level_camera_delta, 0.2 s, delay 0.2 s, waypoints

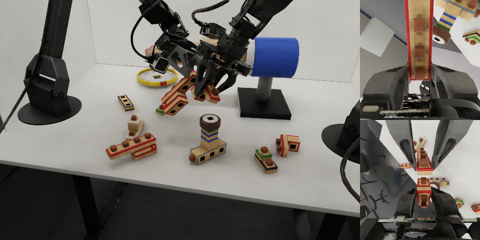R 60 289 612, -50 86 -6, 75 46 47, 31. L 28 273 679, 27 44 -86, 74 48 47, 31. Camera 476, 0 52 86, 100 0 0

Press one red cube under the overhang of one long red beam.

R495501509501502503469 L503499495498501499469
